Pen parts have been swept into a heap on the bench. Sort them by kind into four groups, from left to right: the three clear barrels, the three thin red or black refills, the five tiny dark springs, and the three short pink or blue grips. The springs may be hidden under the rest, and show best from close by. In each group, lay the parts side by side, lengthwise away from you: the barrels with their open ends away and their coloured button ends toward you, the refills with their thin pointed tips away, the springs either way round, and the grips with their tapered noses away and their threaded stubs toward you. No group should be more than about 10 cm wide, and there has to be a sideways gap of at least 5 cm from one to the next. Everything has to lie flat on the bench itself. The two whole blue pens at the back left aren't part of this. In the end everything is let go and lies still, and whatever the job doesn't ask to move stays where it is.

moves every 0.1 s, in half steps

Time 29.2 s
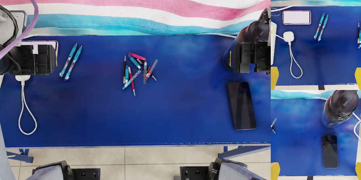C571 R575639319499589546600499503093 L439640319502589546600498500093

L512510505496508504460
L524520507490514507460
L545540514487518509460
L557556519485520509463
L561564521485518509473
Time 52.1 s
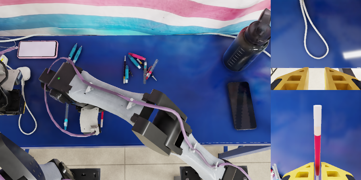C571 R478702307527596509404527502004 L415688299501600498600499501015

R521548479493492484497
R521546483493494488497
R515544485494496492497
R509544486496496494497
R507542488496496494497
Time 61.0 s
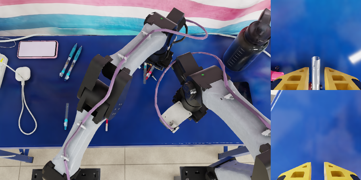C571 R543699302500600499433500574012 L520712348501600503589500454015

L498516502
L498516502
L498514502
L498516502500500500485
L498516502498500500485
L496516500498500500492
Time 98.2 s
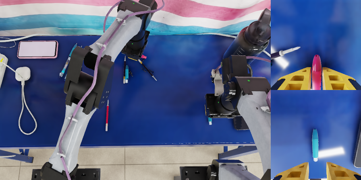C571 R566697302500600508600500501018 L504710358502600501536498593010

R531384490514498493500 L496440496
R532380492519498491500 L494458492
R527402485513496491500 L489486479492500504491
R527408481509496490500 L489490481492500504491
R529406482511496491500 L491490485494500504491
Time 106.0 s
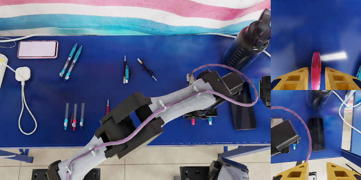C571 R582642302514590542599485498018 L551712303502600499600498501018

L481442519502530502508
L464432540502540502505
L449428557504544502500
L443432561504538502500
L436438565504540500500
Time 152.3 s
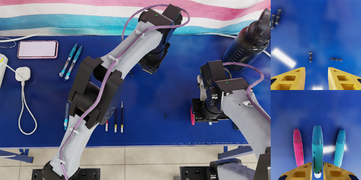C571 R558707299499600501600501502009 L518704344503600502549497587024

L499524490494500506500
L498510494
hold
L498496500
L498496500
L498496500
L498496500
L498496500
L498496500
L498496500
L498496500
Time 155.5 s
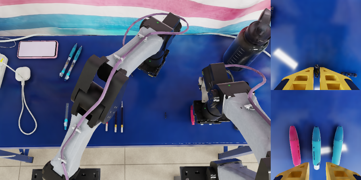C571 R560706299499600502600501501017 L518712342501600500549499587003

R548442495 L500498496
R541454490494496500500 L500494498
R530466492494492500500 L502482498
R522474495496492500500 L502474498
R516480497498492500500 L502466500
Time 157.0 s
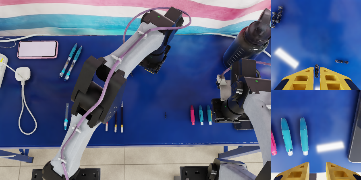C571 R571700298499600500600501502017 L518706343501600500550500587003

R500484504 L502486500
R500492500 L502488500
R500496498 L502492498
L500494498
L500494500
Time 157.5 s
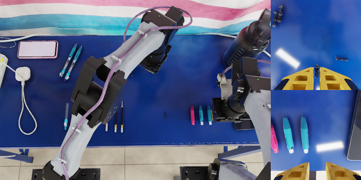C571 R571699298499600499600501503017 L518705343501600499551500586003

L500494502
L500494502
L500496502
L500496502
L500496502
L500496502
L500496502
L500496502
L502496494502512500498
L505496484502526500498
L510496460502538500498
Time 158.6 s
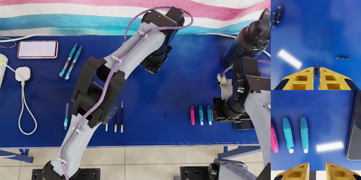C571 R571699298499600500600501503017 L518705341500600499556501583003

L515496437502548500498
L522492429504552498498
L528490433508554494498
L527492437508552492498
L523496437508552492498
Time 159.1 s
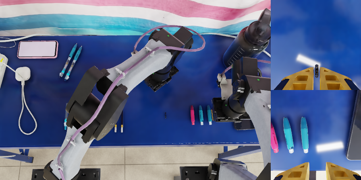C571 R571699298499600500600501503017 L521705325498600496580504561003

L525496439508552494498
L525498437508552494498
L527498437506552494498
L524498435506552494498
L521498441506552494498
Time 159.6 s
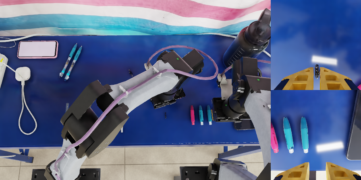C571 R571699298499600500600501503017 L525704310498600497595503531003

L519498443506552494498
L516500459506550492498
L513502473506546494498
L509516490506532494498
L504530500506520494498
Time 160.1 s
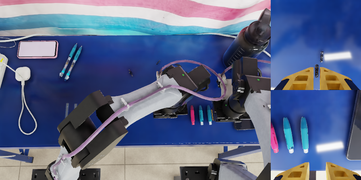C571 R571699298499600500600501503017 L527705302498600497600502505003

L500534500504510494498
L498532502504506494498
L502528504506502494498
L502526504506502494498
L502522504504500494498
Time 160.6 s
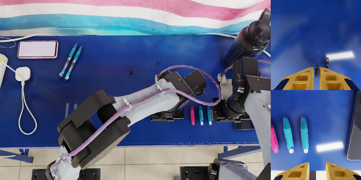C571 R571699298499600500600501503017 L525710301498600498600502502003

L502520504504500494498
L502518504504500496498
L500516502
L502512502504500496514
L500510502504500496508
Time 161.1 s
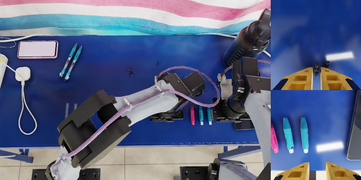C571 R571699298499600500600501503017 L525712301499600498600501502009

L500508502504500496505
L502506502
L502494502
L502484504
L493462516502490498521
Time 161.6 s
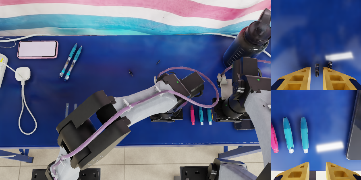C571 R571699298499600500600501503017 L525712301500600499600500502016

L487440527502478498521
L471436549502470500511
L460440570502466500500
L448452577500464502500
L457468550498474504500
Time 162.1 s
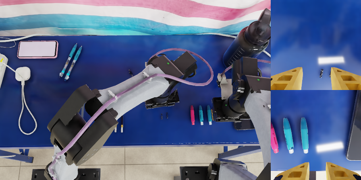C571 R571699298499600500600501503017 L521703312503600501599497517031

L459480548498474504500
L455490554496472504500
L452492566498468504500
L446498579496464504500
L446510575494466506500
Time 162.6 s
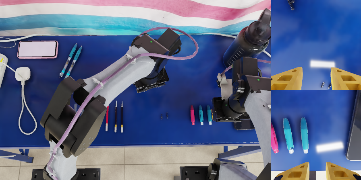C571 R571699298499600500600501503017 L513699325504600504595495532031

L448518569492468508500
L449518563492468508500
L455516556492468506500
L459514548492470506500
L466514536492474506500
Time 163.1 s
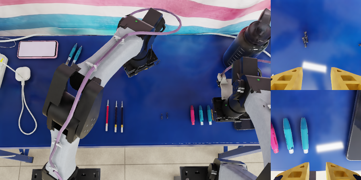C571 R571699298499600500600501503017 L505699338504600504588495548031

L471524524490474505500
L475532515490474505500
L477536509490476505500
L482536507492476506500
L486532507494480504500
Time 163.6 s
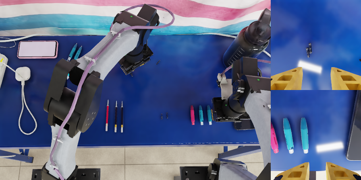C571 R571699298499600500600501503017 L502701341503600503582496557031

L488534503494484504500
L488538501494488504500
L488544501494490504500
L488544499494490504500
L488540501494492504500
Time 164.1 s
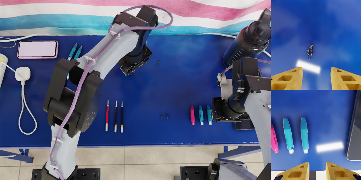C571 R571699298499600500600501503017 L502702341502600502581497559031

L490536501494492504500
L490534501494492504500
L490534501494492504500
L490534501494492504500
L492530500496494504500
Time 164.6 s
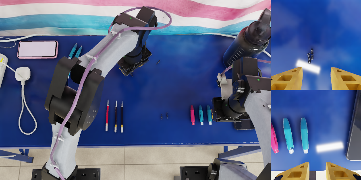C571 R571699298499600500600501503017 L501705341502600501580498560031

L494518500496496502500
L498504500
hold
L502496502
L502496502
L502496502
L502496502
L502496502
L502496502
L502496502
L502496502
L500506502502496500500
L498516500502494500500
L496524500502492500500
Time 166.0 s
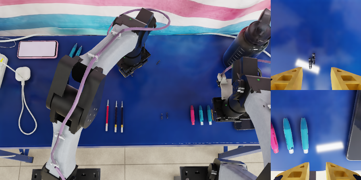C571 R571699298499600500600501503017 L500707341501600501578499563031

L494532496500494500500
L492536492
L492536492
L492534492
L494534492
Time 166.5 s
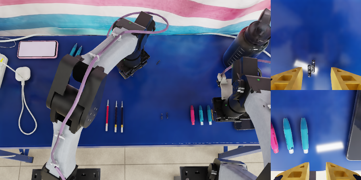C571 R571699298499600500600501503017 L500711341502600501577498564031

L494534492498498502469
L494534494498498502469
L492528492498498502488
L493526490498498502494
L493510490496498502494
L493494490496498502494
L496466498
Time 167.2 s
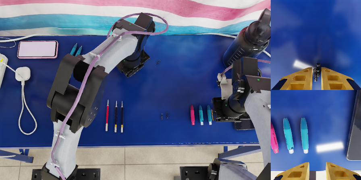C571 R571699298499600500600501503017 L500712341502600501577498564007

L502438504
L502442504
L496464494
L487492477490498505494
L487498475490498505494
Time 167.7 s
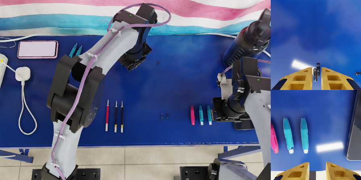C571 R571699298499600500600501503017 L502704344503600503576496564007

L491498481494500504494
L493498486496500504494
L493498490
L495498490
L496498494
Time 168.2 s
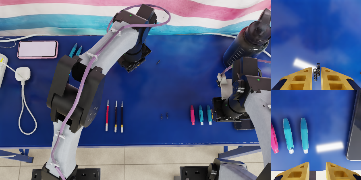C571 R571699298499600500600501503017 L501704343501600501576499565007

L496498496
L498498496
hold
hold
hold
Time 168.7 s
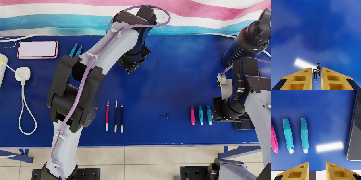C571 R571699298499600500600501503017 L500705342500600500576500565007

L500494502
L500494502
L500494502
L502494502
L502494502
L502494502
L502494502
L502498502
hold
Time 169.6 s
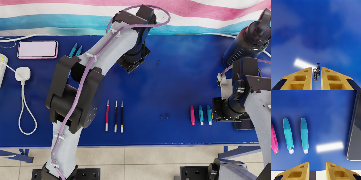C571 R571699298499600500600501503017 L500704342500600500576499565007

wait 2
L509502490500512500494
L515502479500522500494
L528500455500532500494
L545496438502540498494
L553494437504540496494
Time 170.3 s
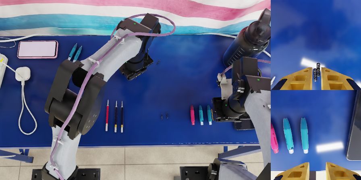C571 R571699298499600500600501503017 L503705333499600497583503555006

L557496439506540494494
L555498441506538494494
L553502443504536496494
L555500441504536496494
L555500439504536496494
